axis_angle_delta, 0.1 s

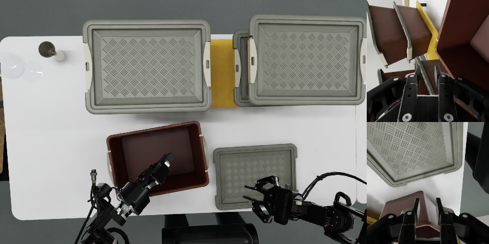R 255 -85 138, 3 56 -83, -96 24 12, 28. L 381 159 213, 64 -65 -41, -19 39 -90, 27. Camera 523 181 1033, -5 -8 -100, -2 -100 8

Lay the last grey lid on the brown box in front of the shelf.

right position: 0.4 -3.5 -0.1; rotation: -0.08 0.59 -0.81 11.2; gripper: 2.7
left position: -0.6 -6.1 0.1; rotation: -0.10 0.40 -0.91 4.9; gripper: 2.7
